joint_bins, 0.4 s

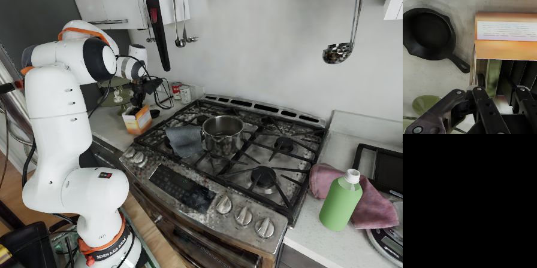R joints 47 20 3 -99 20 126 -86, 401 559 115, -14 30 -94, -83 -55 -5, 26. Camera 53 -485 583, 49 67 -56, 76 -64 -10

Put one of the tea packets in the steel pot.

126 128 129 128 129 128 127 24
